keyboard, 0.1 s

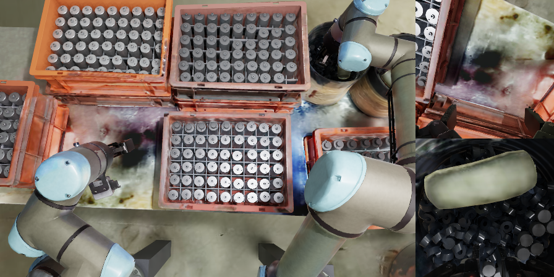R 370 916 492, -7 100 3, -42 0 -91, 23. L -281 749 143, -11 94 33, -95 0 -31, 88. Camera 1013, -2 97 22, 100 2 0

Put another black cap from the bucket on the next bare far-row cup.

R> a5 f1 w2 x1 L> x1
